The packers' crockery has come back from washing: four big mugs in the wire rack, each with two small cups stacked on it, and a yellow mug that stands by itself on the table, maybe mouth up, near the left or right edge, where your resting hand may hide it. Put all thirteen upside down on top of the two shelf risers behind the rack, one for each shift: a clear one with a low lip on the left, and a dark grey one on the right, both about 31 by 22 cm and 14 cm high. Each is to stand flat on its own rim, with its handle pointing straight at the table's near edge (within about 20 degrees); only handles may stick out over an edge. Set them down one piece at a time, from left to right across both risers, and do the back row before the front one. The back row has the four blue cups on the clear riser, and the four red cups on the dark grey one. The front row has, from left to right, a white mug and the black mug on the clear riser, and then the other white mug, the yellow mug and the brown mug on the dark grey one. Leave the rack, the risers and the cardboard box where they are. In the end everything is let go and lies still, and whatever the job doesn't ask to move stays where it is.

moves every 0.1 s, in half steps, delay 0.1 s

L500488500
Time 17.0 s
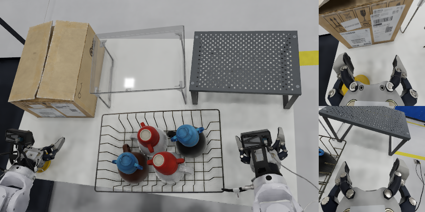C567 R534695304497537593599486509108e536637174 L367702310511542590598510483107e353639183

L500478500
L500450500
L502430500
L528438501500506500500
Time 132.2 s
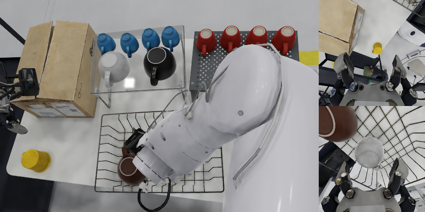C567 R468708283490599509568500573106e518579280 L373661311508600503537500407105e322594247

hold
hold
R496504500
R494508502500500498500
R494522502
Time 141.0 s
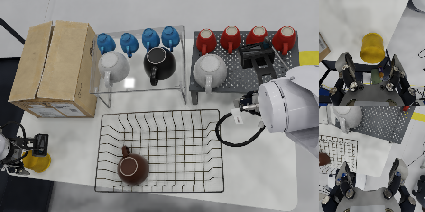C567 R531658313495591542599500512106e572559230 L349712290500600501507501400099e319600236

L502532498498498500500
L500520500
L502510498
L500504500500500500460
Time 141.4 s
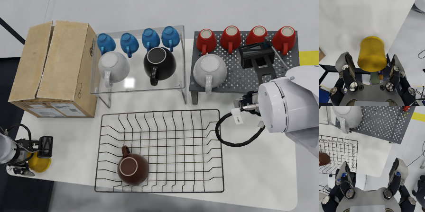C567 R531658313495591542599500512106e572559230 L349716289500600500508500400099e320603238

L502502500500500500460
L502500500500500500463
L502500500500500500481
L502500500500500500484
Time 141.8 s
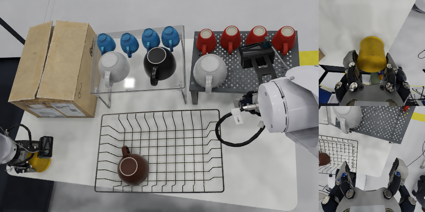C567 R531658313495591542599500512106e572559230 L349717289500600500508500400071e320603237

L502500500500500500484
L502500500500500498484
L502492500
L502484500
L500462502
L498444506
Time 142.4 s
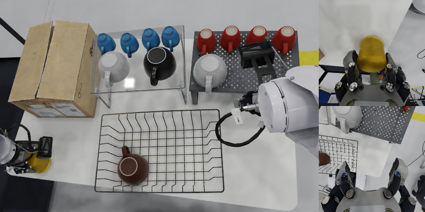C567 R531658313495591542599500512106e572559230 L349713288501600499508499400071e319601236

L500454508
L500470506
L500486502
L498492504
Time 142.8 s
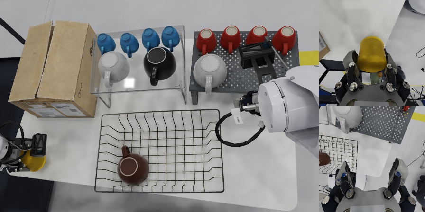C567 R531658313495591542599500512106e572559230 L349707289501600500508500400071e318598234

L500496504
L500496504
L500496504
L500496504
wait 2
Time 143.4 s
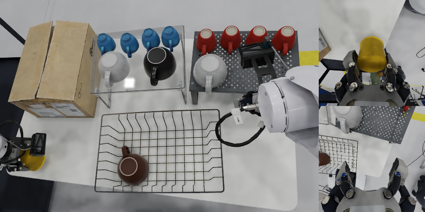C567 R531658313495591542599500512106e572559230 L349707289501600500508500400071e318598234

hold
L506498500500504502490
L512496501500510502490
L540486502500530500490
L564478503500546498490
L592470504500560496490
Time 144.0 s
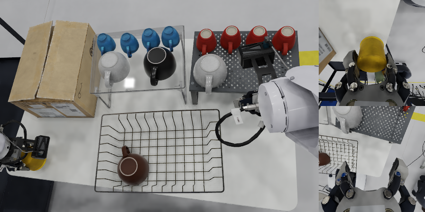C567 R531658313495591542599500512106e572559230 L355704290499600499488499401071e319598237

L602466505500568498490
L610464505502572498490
L608464505502574498490
L600464500500578502490
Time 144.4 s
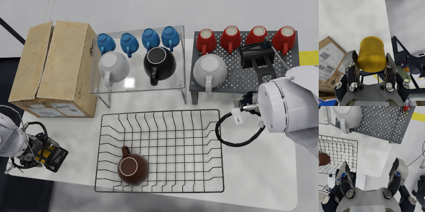C567 R531658313495591542599500512106e572559230 L377697291501600500442501419071e324596248

L594464500500578504490e565420609
L592464502500574502490
L592466504500574502490
L598466502500574502490e596436578
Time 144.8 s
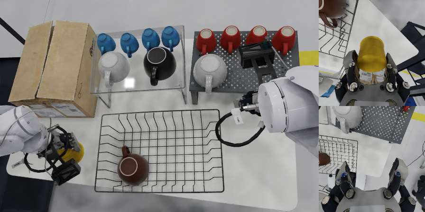C567 R531658313495591542599500512106e572559230 L398689292501600500407501462071e338582268

L598466504500572502490
L594466506502572502490
L594466508502572502490
L594464508502574502490e629424528
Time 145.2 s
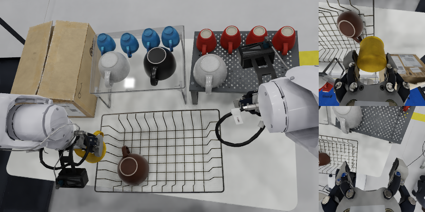C567 R531658313495591542599500512106e572559230 L420682292501600499401501516071e360570279

L595464510502574502490e627430516
L591466514504572504490
L597468512502570502490
L601482509502572500490
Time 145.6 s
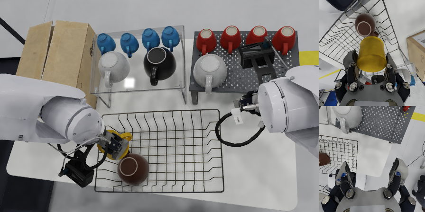C567 R531658313495591542599500512106e572559230 L440675292500600499424500565071e383560282

L601500511502572500490
L600538507502570500490
L602568507502570500490
L592590502500568502490
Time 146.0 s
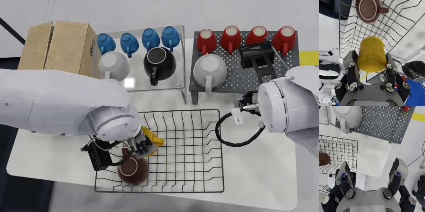C567 R531658313495591542599500512106e572559230 L462681293501600500469500595071e403566281

L588600506500564502490e584612490
L564612505500546500490e561620487
L544618500498528500490
L518606501500512502490
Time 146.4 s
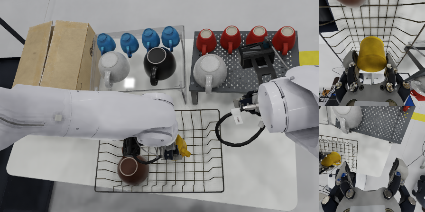C567 R531658313495591542599500512106e572559230 L476703293500600500505500600071e418585279

L506592502
L496558502
L498530500
L500510502500502500514
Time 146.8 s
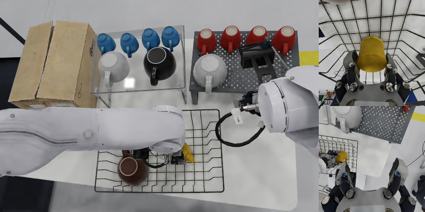C567 R531658313495591542599500512106e572559230 L477715294500600500505500600071e422597275

L500504500500502500509
L500502502500500500507
L498502502
hold
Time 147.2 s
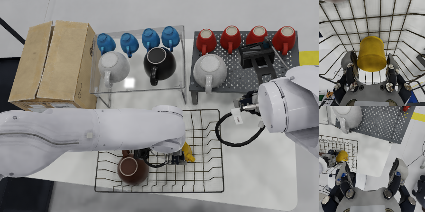C567 R531658313495591542599500512106e572559230 L477716294501600500505500600079e422598275

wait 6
L500488500
L500476500
L500450500
L498432500500498500500
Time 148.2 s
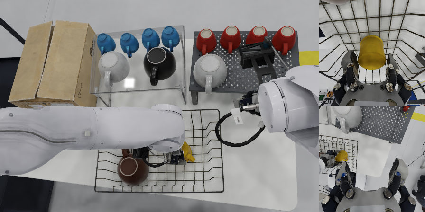C567 R531658313495591542599500512106e572559230 L477711293500600500506500600079e421594277

L484442505500482500500
L468462505500466502500
L444470507500450502500
L434468507500436502500
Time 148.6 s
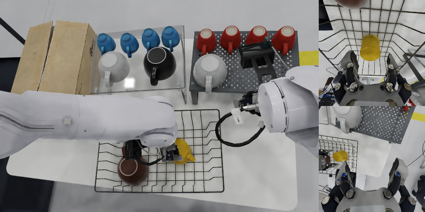C567 R531658313495591542599500512106e572559230 L470702295500600500481499598079e413585281

R494506498498498500500 L428466509498432502528
R486510495496494500500 L430464507498432500528
R455532484492480498500 L428464509498430500522e405488520
R429552477486468497500 L430464507498430500508e403494514
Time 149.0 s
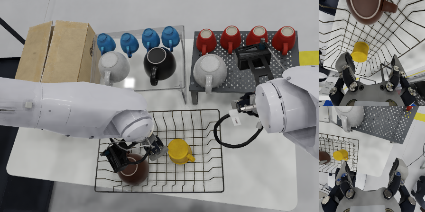C567 R527660312492592539598501518106e569558235 L454695299498600500434498575105e398580285

R402574464480456493492 L432466503496430498500
R392584461478450491492 L432466503498432498500
R386588457477448489494e427528611 L430464509498430500500
R386588459479448487500e419544608 L432464507496430498500
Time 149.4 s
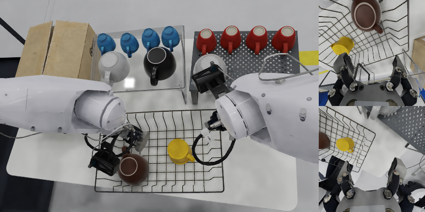C567 R506675305488597523587499549099e557559254 L439689301498600498405499531106e378580286

R384594455479448487500 L434466509498430498500
R384600455481448487500 L432466505498430498500e429476481
R396602461483452487500 L434466505498430496500e451442480
R408602464487458487500 L421462516500428502500
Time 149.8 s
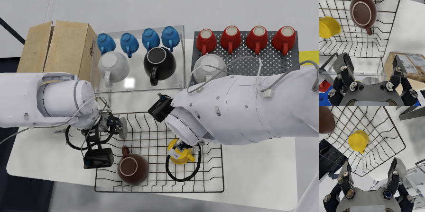C567 R484694297492599506564500577099e538569272 L425683302502600496402501480106e361578282

R441572477492474490500e429564533 L415464516498426502500
R465542482496486496500e467544514 L422466511498428500500
R488518495 L426466511500430500500e448458462
R494506496 L428466511500430498500e460446462
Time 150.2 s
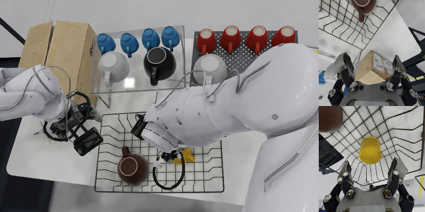C567 R476704294496600502554500584099e527578278 L409676305504600496427500431106e349571275

L423466513500432500500
L421466514500430500500
L424466511500430498500
L426466511500430498500
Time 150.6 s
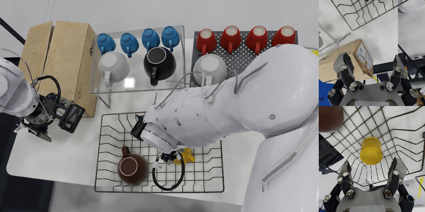C567 R476704294496600502554500584099e526578278 L393669308507600498472500404106e340563266

L426466511500430498500
L426466511500430498500
L436470511500440498500
L446474510500450498500
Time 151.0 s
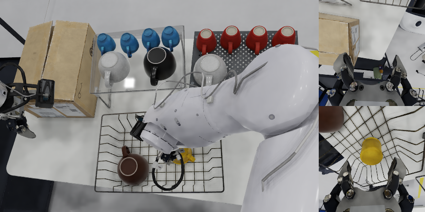C567 R476704294496600502554500584099e526578278 L378663309508600501522500402106e332561257

L466484508502468500500
L484490505502484500500
L498496500
hold
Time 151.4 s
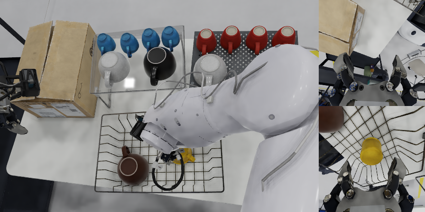C567 R476704294495600502554500584099e526579278 L373661311507600503537500407106e329561253

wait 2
R500504500
R500506500
R500516500
R500526500
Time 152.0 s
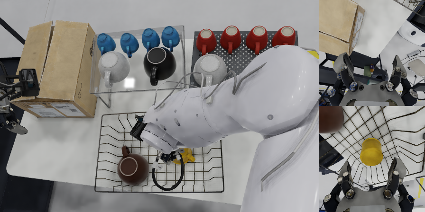C567 R475705295495600503554500584099e525580278 L373661311508600503537500407106e329561253

R502540498
R502548498
R504544498
R502538498
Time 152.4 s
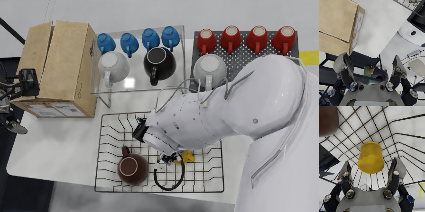C567 R475713295495600503554500584099e523585279 L373661311508600503537500407106e329561253

R502524498
R504512498e506514498
R504504500500500500460e508508498
R504502498500500500460
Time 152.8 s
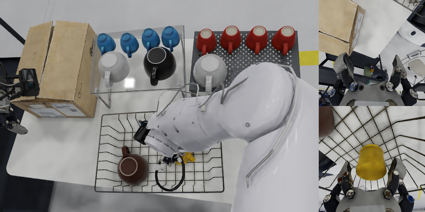C567 R475716295495600503553500585088e523589279 L373661311508600503537500407106e329561253

R504500500500500500467
R502500498500500500482
R502502498500500500481
R502502498500500500481
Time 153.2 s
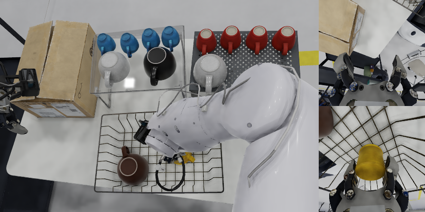C567 R475716295495600503553500585073e523588279 L373661311508600503537500407106e329561253

R502494498
R502488498
R504466500
R504448504
R500438506
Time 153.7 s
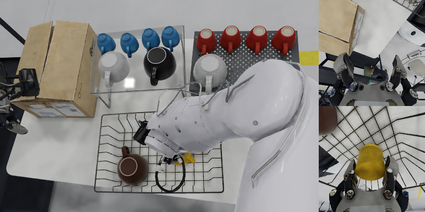C567 R475711294495600502553501585073e525585278 L373661311508600503537500407106e329561253

R500436506
R502454506
R502472506e518488495
R502488504e512500495
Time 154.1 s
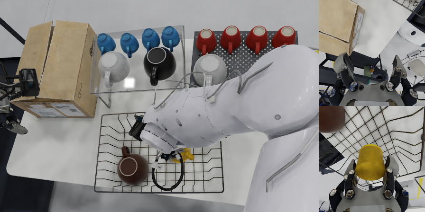C567 R476702294495600503553500585073e528579278 L373661311508600503537500407106e329561253

R500496502
hold
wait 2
R508486506500506500490
R513472511500508500490
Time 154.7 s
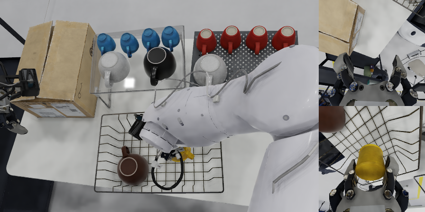C567 R476701294495600503554500584073e531577276 L373661311508600503537500407106e329561253

R542426542500526500490
R565388567500540500490
R589364598504554500490
R599356604504560500490e579452442
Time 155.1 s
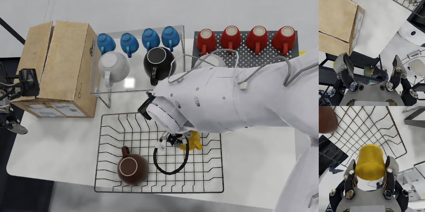C567 R488682305496600502574502567073e540569271 L373661311508600503537500407106e329561253

R605384609506562500490e564478453
R603414607504562502490
R607452601502562500490
R607472605502564500490
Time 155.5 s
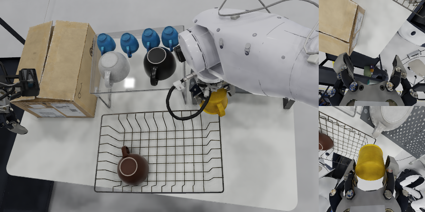C567 R510664326499600505596500529073e548566265 L373661311508600503537500407106e329561253

R600508592500560500490
R592530586500554500490e479562527
R563560555500536500490e479572527
R535582532500522500490
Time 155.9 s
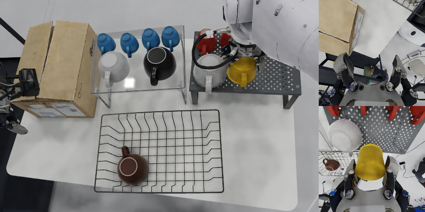C567 R528668343500600506600500492073e546574269 L373661311508600503537500407106e329561253

R510582510498510500490
R500570502
R498544498
R498522498
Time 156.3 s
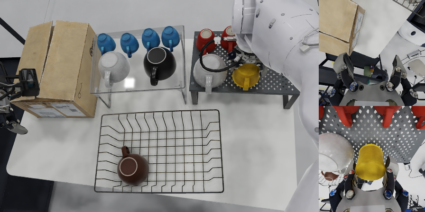C567 R530682344501600505599500488073e542583271 L373661311508600503537500407106e329561253

R496506504500500500514
R496502504500500500509
R496500502500500502507
hold
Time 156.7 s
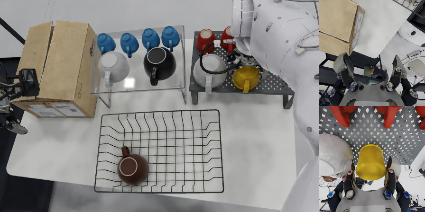C567 R530683344501600505599500488081e542584272 L373661311508600503537500407106e329561253

hold
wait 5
R500490500
R500478500
R498440500502498500500
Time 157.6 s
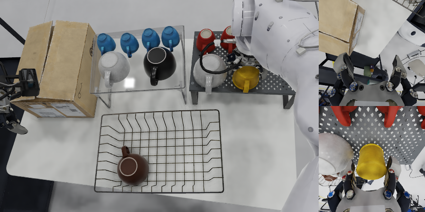C567 R530681344500600504599501488081e543582271 L373661311508600503537500407106e329561253

R496410500502496498500
R482398493504480498500
R465402484504464500500
R444436466504444500500e531462473
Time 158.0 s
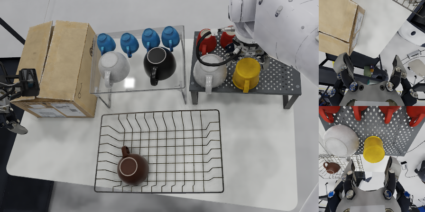C567 R525664341499600505600501502081e547573268 L373661311508600503537500407106e329561253

R432466457506432500500e529480475
R419508444502428504525
R419530446504426502525
R421546443502426502517
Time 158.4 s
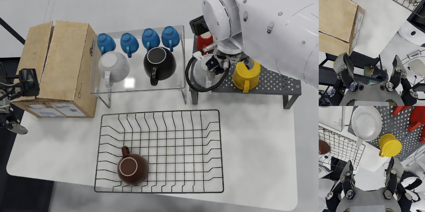C567 R510663331496600507586500551102e550570265 L373661311508600503537500407106e329561253

R421548443502426502500
R421550443502428502500e494526510
R419550440500426502500e491532512
R415552440498426504500
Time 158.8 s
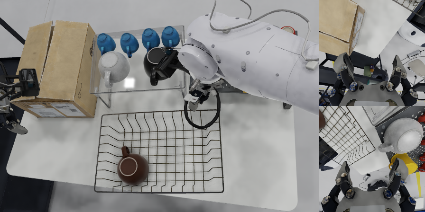C567 R495673320491599505547500588106e549573266 L373661311508600503537500407106e329561253

R415552440500426504500
R419552440500426504500
R421552437498426504500
R419550440498426504500
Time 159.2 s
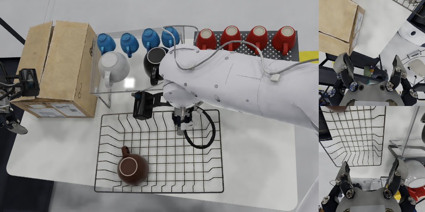C567 R479682309486599500494500600106e542578271 L373661311508600503537500407106e329561253

R419550438496426502500e453546526
R419552440496426502500e445550524
R413552440496428504500
R415550440496426504500
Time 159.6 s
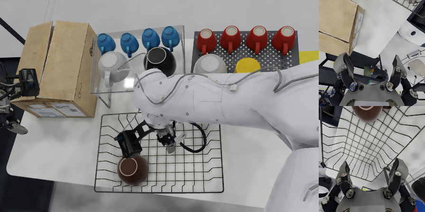C567 R463693298488599491443501582106e531586276 L373661311508600503537500407106e329561253

R417548440496426504500
R419550440496428502500
R417550440494428502500e383512515
R427544445494436500500e378496509
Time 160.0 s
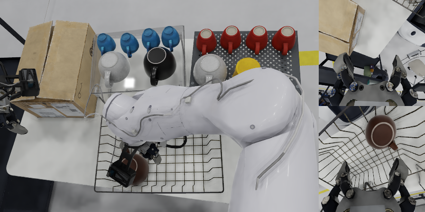C567 R446703285491598481409500541106e515593279 L373661311508600503537500407106e329561253

R442536461500442498500
R463522478502462500500
R481512485500480498500e448484496
R496506496500494498500e468484499
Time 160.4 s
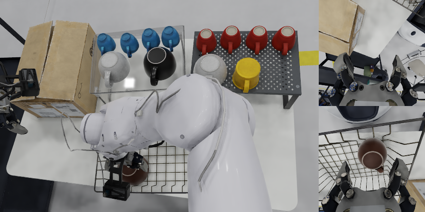C567 R438708279497598479401500514106e499593280 L373661311508600503537500407106e329561253

R500500504
R502500504
hold
hold
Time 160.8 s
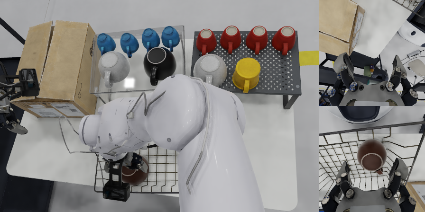C567 R438708279498598479401501513106e496591279 L373661311508600503537500407106e329561253

R500502502
R500506500
R500520500
R500534498e478514495
R500548496e476524491
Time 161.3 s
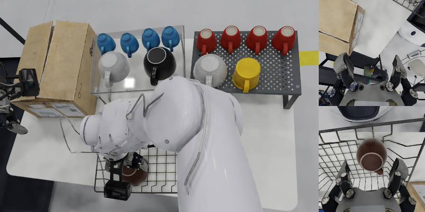C567 R438711280498598480401500513106e495594279 L373661311508600503537500407106e329561253

R502552496
R502550496
R500544494
R500528494500500500500
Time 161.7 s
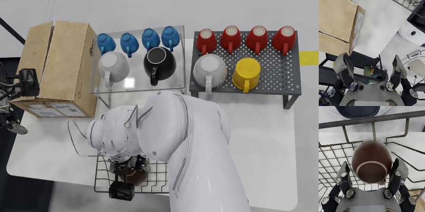C567 R438721281498598480401501513106e491599277 L373661311508600503537500407106e329561253

R502516494
R502508496500500500475
R502504498500500500475
R502504498500500500475
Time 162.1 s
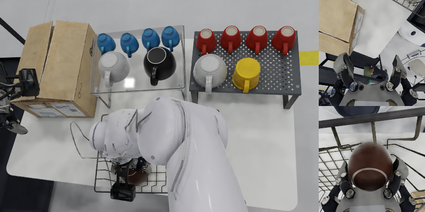C567 R438722280498598480401501513106e491601276 L373661311508600503537500407106e329561253

R502504498
R502504498
R502498498
R500492498
R500468498
R498446498
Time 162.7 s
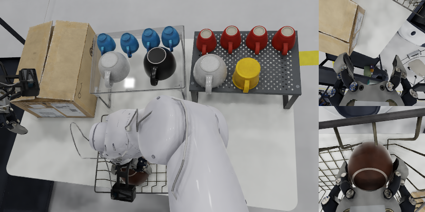C567 R438720279498598480401501513106e492598277 L373661311508600503537500407106e329561253

R498438502
R498438504
R498456504
R498474504
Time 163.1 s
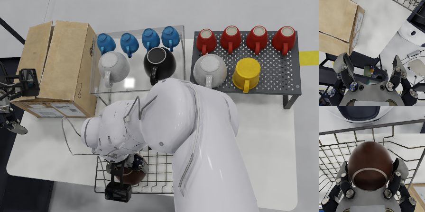C567 R438709280498598480401501513106e494591279 L373661311508600503537500407106e329561253

R500488502
R500494500e494488500
Re494490500
hold
